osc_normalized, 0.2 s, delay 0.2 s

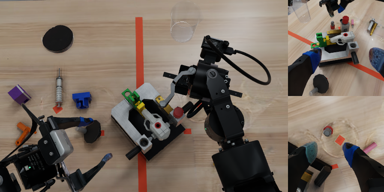R 380 -142 85, 29 -10 -95, -32 -95 0, 39. L 246 75 190, 43 -84 -33, -89 -46 0, 69. Camera 129 -4 816, 30 -1 -95, -4 -100 0

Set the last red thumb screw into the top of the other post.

[0.012, 0.006, -0.040, -0.003, 0.008, -0.024, 0.19, 0.001, -0.002, 0.000, -0.002, 0.004, -0.002, -0.49]
